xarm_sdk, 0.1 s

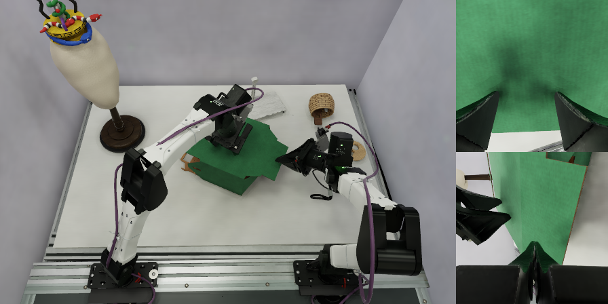R 323 -180 143, 60 67 -44, -17 -43 -89, 0. L 372 -6 142, 34 -17 -92, -50 -86 -2, 69. Camera -154 3 952, 53 -1 -85, -1 -100 1
right.set_servo_cartesian([322.8, -180.1, 143.1, -116.2, -8.2, -37.5])
right.set_gripper_position(0)
left.set_servo_cartesian([371.7, -5.7, 142.0, -178.6, -22.5, -30.7])
left.set_gripper_position(611)

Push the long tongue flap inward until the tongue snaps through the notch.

right.set_servo_cartesian([326.9, -182.1, 135.4, -116.5, -8.5, -38.1])
left.set_servo_cartesian([358.0, -0.1, 116.1, -178.4, -16.9, -31.1])
left.set_gripper_position(612)
